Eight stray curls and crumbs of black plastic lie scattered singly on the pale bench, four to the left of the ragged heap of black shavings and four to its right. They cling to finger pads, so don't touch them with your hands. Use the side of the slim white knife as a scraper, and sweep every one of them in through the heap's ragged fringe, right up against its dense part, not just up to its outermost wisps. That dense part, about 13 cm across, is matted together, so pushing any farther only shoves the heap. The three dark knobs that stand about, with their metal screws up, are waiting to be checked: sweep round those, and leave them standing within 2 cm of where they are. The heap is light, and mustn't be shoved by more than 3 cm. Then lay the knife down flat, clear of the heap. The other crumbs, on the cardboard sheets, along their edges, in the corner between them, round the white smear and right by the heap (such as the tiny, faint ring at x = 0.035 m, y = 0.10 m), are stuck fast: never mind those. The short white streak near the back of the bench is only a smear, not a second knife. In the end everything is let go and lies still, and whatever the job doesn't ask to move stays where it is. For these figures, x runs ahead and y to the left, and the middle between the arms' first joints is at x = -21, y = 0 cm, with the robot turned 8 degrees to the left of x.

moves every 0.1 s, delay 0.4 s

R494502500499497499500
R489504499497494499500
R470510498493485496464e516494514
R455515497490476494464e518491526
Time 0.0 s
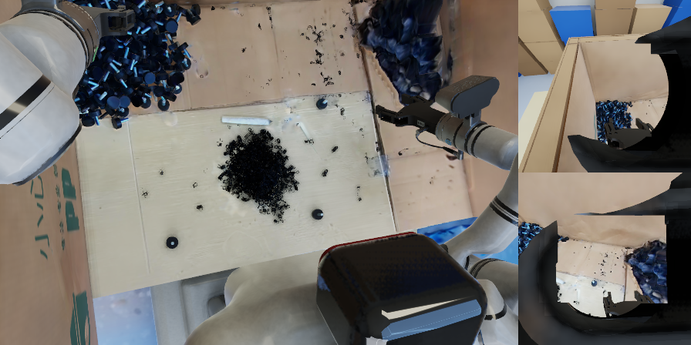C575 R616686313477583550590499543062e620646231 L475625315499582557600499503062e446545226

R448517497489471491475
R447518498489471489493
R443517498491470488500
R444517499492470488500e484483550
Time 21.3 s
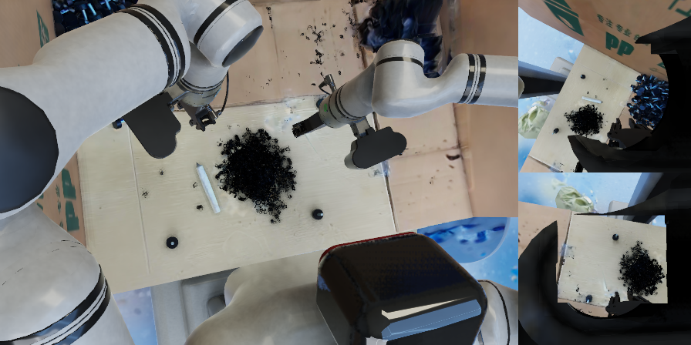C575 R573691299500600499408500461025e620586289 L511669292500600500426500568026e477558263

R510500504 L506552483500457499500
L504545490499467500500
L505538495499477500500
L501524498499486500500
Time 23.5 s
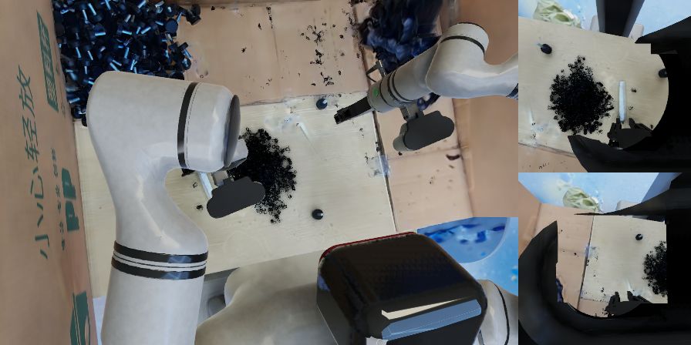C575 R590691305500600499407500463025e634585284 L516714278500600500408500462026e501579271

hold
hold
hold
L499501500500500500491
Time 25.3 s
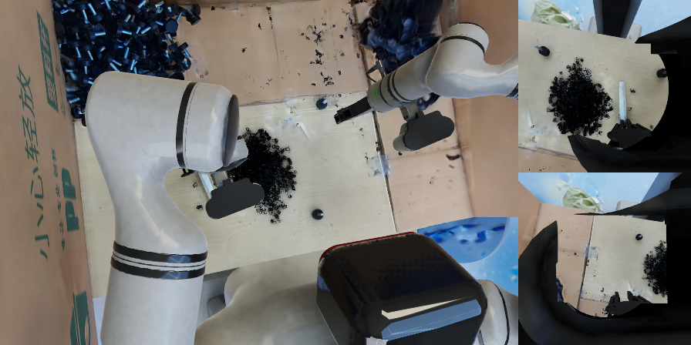C575 R590691305500600499407500463025e634585284 L515712279501600500403501474008e496580271

L470501515499516501493
L489500507499508500493
L493500502
hold
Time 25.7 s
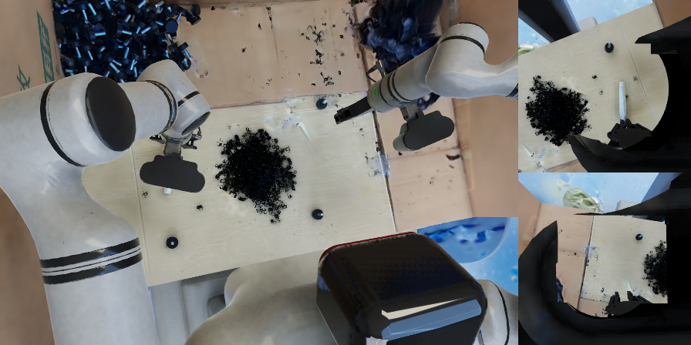C575 R590691305500600499407500463025e634585284 L498711292500600501403499524008e478583270

hold
hold
hold
hold
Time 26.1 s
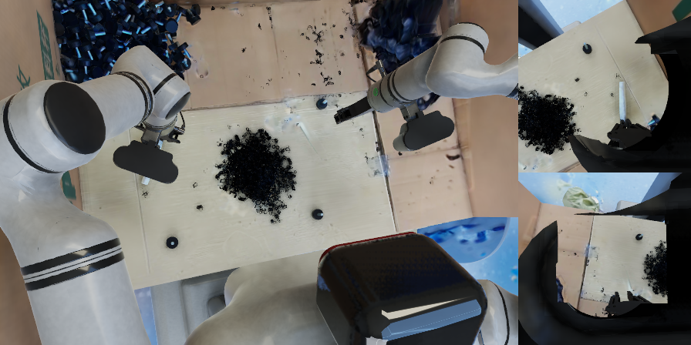C575 R590691305500600499407500463025e634585284 L495711293500600500405500531008e474586269

hold
L500506500
L500512500
L501514498
L501512497
L504507497500495500493
L507503496500490500493
L516500494500487499493
L523500492500484499493
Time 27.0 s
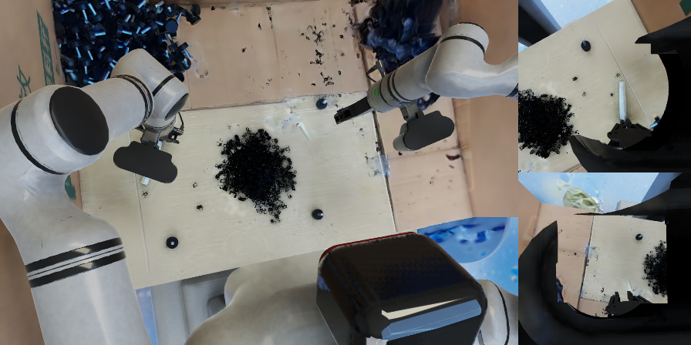C575 R590691305500600499407500463025e634585284 L495715294500600500405500531008e475588269

L529500493500486500493
L531501494500488500493
L533501495500490500493
L533501496500492500493
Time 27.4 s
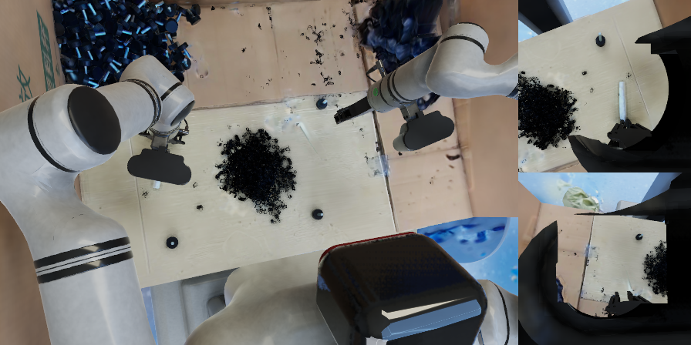C575 R590691305500600499407500463025e634585284 L500716292500600500400500510008e479588270

L534501497500492500493
L533501497500492500493
L532501498500493500493
L530501499499494500493
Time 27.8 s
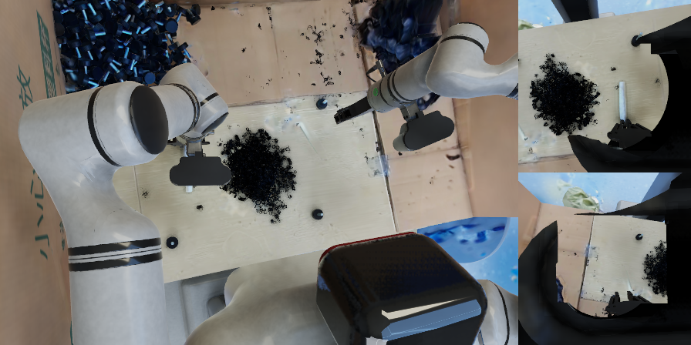C575 R590691305500600499407500463025e634585284 L512715291500600500400500492008e489588272

L523501499499495500493
L516501498499496500493
L509501498
L505501498
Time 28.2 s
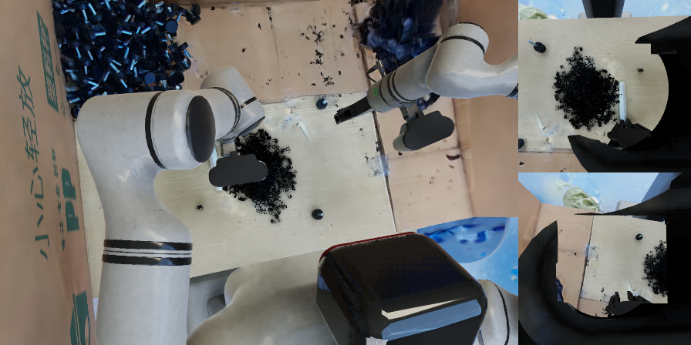C575 R590691305500600499407500463025e634585284 L525715292500600501402500480008e498589272

L501501498
L500500498
L495493498500502500493
L490485498500504500493
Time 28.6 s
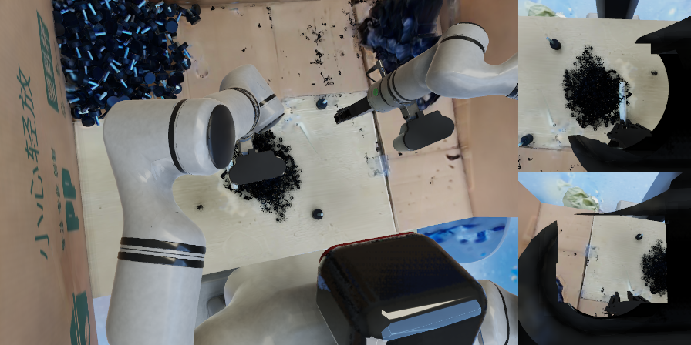C575 R590691305500600499407500463025e634585284 L529716292500600500403500477008e502591271

L473486499501519500493
L459491496501533500493
L444496493501541500493
L441497494501545499493
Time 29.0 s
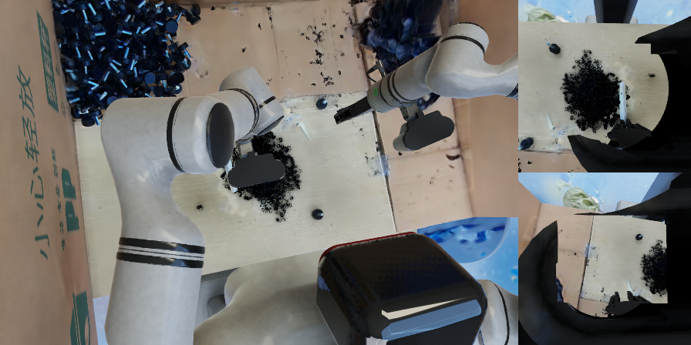C575 R590691305500600499407500463025e634585284 L527713290500600499402500480008e498588271

L445498494501539500493
L455499495501532500493
L474499497500518500493
L487499499500506500493
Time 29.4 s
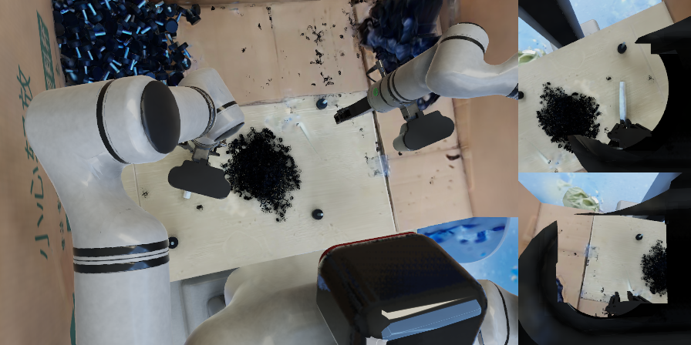C575 R590691305500600499407500463025e634585284 L508711286500600499409501540008e485583271

hold
hold
hold
hold
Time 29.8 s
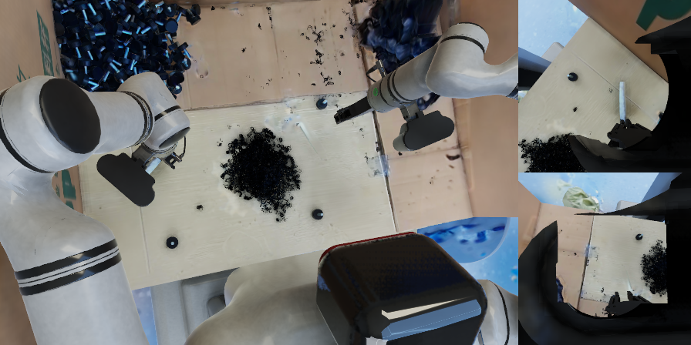C575 R590691305500600499407500463025e634585284 L496711284500600500425500566008e473582269

L500507500
L501513500
L502514498
L502511497
L504506495500498500493
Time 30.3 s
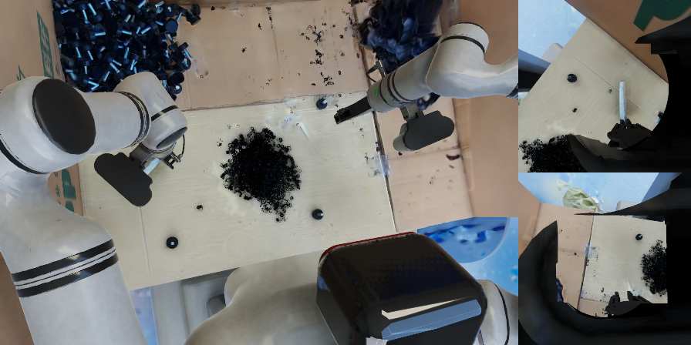C575 R590691305500600499407500463025e634585284 L495711285500600500425500566008e473583269

L507503492500495500493
L514501487500491500493
L518500484500487500493
L523500483500485500493
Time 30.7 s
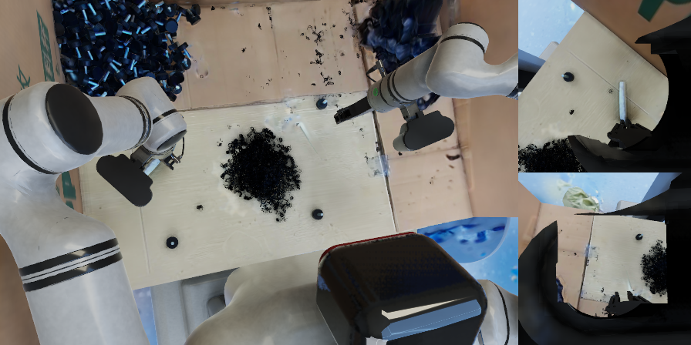C575 R590691305500600499407500463025e634585284 L496716284500600500424500565008e475585269

L523500485500483500493
L524500486500482499493
L523500487500481500493
L523500488500479500493
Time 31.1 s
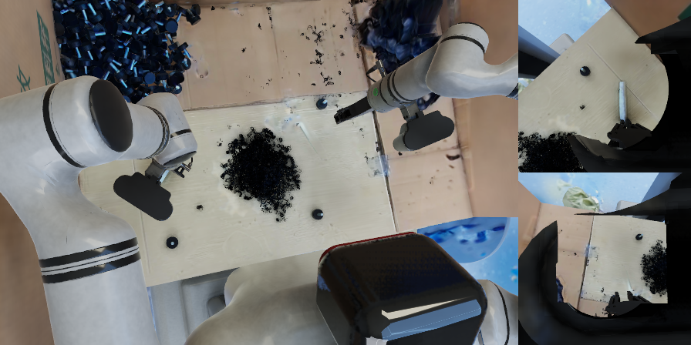C575 R590691305500600499407500463025e634585284 L502716278500600500412500547008e482583271

L523501490500477500493
L521501492500475500493
L521501494500472500493
L519500497500471500493
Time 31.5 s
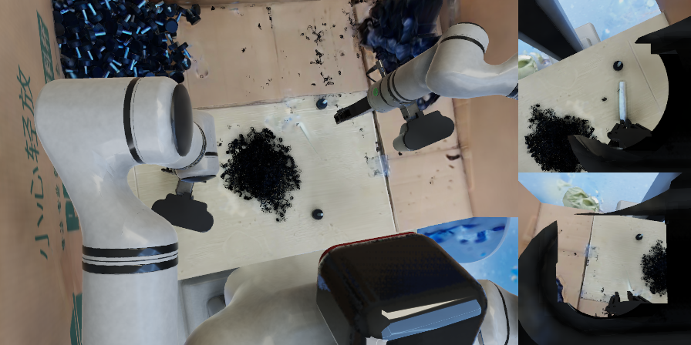C575 R590691305500600499407500463025e634585284 L511715274500600500401500516008e494581272

L518500499500470500493
L514501501500470500493
L512501501500470500493
L509501501499471501493
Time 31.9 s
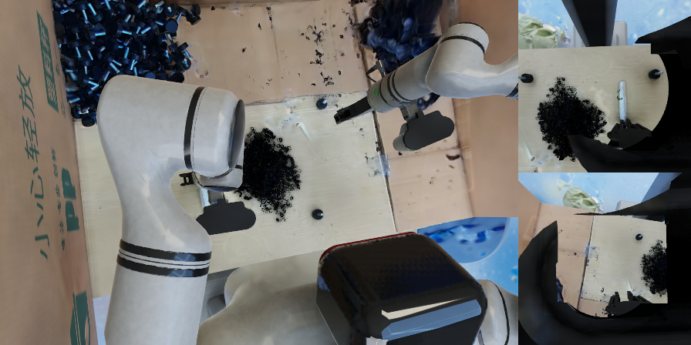C575 R590691305500600499407500463025e634585284 L519716272500600500404500474008e504581271

L508500501499472501493
L504500501500478500493e509499497
L503501500500486500493
L502501499500493500493
